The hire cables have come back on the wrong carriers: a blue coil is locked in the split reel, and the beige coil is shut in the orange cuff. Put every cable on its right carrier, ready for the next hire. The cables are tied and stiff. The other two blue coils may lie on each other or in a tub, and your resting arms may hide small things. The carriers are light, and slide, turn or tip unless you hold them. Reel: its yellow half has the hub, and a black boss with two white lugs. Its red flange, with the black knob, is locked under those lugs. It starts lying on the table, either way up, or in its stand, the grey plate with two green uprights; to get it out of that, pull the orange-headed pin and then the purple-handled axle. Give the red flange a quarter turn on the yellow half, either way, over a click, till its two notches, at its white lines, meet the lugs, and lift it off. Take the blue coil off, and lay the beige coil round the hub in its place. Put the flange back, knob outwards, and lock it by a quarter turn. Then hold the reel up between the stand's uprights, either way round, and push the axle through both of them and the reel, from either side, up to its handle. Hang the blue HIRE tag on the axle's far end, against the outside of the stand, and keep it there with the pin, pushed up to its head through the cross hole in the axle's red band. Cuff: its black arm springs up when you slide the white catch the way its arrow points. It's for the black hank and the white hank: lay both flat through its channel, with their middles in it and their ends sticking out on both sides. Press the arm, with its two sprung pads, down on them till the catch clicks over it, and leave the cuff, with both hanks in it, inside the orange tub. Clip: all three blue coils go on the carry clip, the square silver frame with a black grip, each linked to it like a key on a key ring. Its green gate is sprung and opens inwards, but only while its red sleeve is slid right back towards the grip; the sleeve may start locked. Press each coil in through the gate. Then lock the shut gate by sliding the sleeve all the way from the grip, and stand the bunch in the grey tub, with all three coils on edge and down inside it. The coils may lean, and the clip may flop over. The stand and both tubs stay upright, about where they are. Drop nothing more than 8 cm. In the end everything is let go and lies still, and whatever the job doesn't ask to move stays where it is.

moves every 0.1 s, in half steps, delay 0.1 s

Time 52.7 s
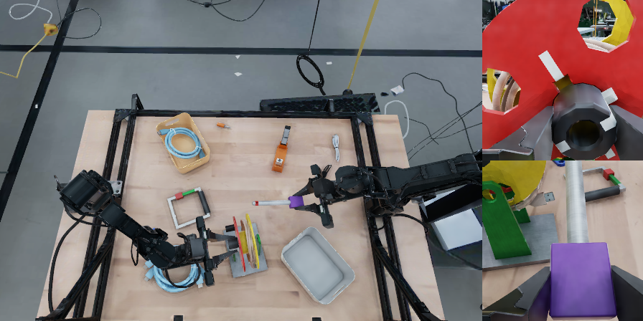C565 R537719315412547488487502599034 L495715287598500520520500402034

R503486477502492504490
R499498504
hold
hold
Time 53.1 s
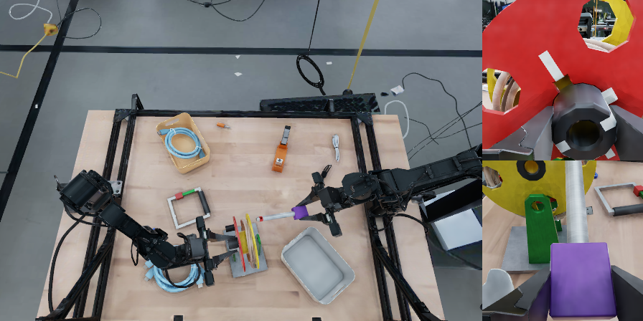C565 R538716309412544481479500598034 L495715287598500520520500402034

hold
hold
R512506494501500493490 L515500507500494500490
R524516489501500486490 L528496513498488499490
R525526479505498478490 L521506509498492499490
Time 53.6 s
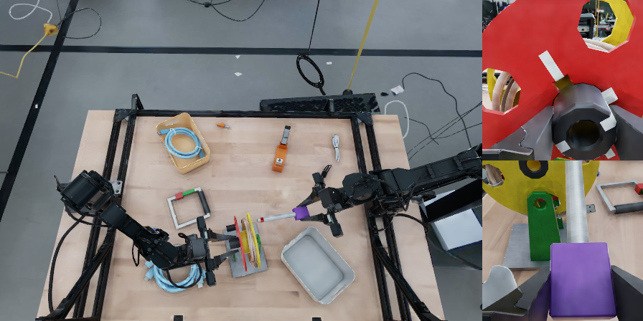C565 R541717307415549481479500598034 L497714288597500524524500403034

R520532472504498475490 L507522503
R515532469504498473490 L501534498
R514532470504500473490 L501534498
R509522476504500480490 L501538498
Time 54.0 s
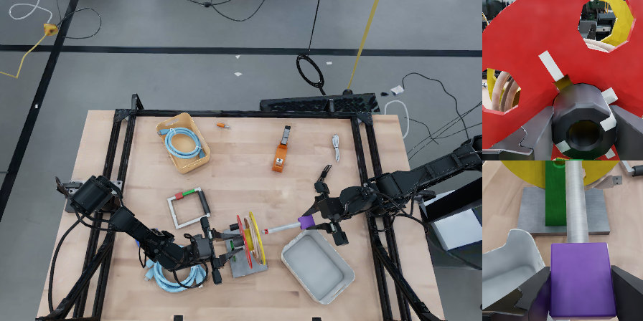C565 R544723302425564482478501597034 L498720289597500525525499403034

R504516485503500487490 L500542500
R489506491 L498528499
R478502492 L498508499
R471500495
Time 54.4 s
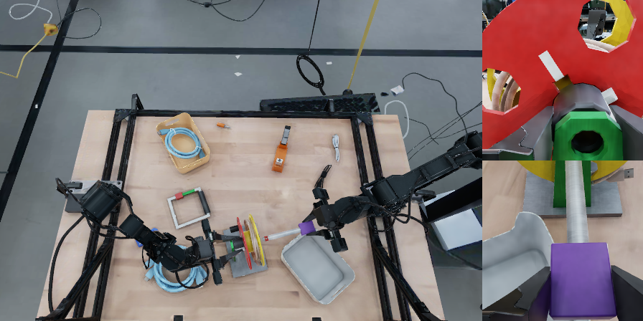C565 R544726299429569483478501597034 L498725289597500525525500403034

R469498493
R468498492
R467498494
R463498491
